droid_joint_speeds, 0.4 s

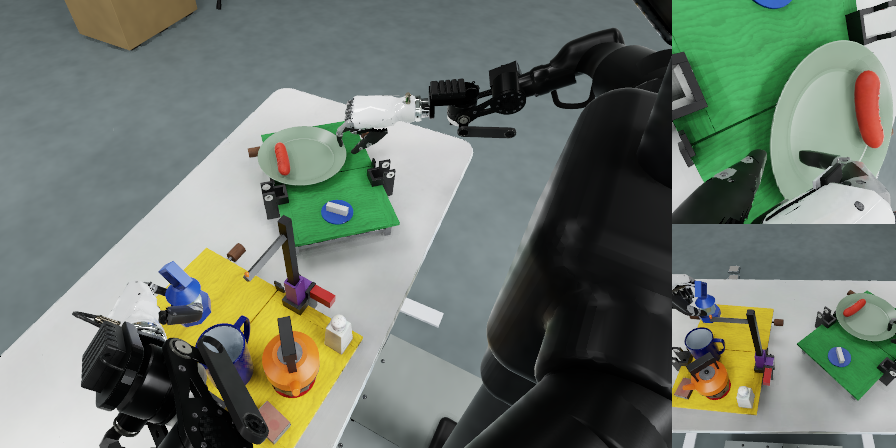R joints 33 -48 27 77 -115 -24 4, 480 -265 52, 40 40 -83, 75 37 54, 24, tips -17 120 199, -18 163 215, -29 117 165, -49 121 160, -70 124 156. L joints -63 63 -19 -90 52 -19 15, 456 234 153, 4 -72 -69, 100 9 -3, 34, tips 20 103 206, 21 167 209, 30 114 157, 51 119 153, 72 124 149. Camera 112 398 697, 33 -55 -77, -86 -51 0

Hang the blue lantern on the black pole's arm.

[0.00, 0.00, 0.00, 0.00, 0.00, 0.00, 0.00, 0.77, 0.000, 0.000, 0.000, 0.000, 0.000, 0.000, 0.000, 0.000, 0.000, 0.000, 0.000, 0.000, 0.000, 0.000, 0.000, 0.19, 0.41, 0.02, -0.88, -0.09, 0.54, 0.29, 1.00, 0.000, 0.000, 0.000, 0.000, 0.000, 0.000, 0.000, 0.000, 0.000, 0.000, 0.000, 0.000, 0.000, 0.000, 0.000]
